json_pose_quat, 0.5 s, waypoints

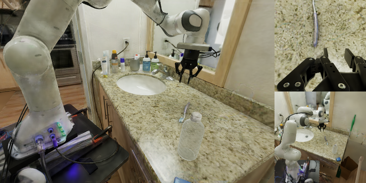R 561 -308 116, -35 -7 -94, -21 98 1, 39. Camera -97 -567 382, 67 60 -45, 67 -74 1
{"arm": {"position": [0.561, -0.308, 0.116], "rotation": [0.179, 0.104, -0.978, 0.015], "gripper": 0.039}}

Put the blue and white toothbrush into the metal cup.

{"arm": {"position": [0.536, -0.357, 0.047], "rotation": [0.176, 0.105, -0.979, 0.017], "gripper": 0.038}}
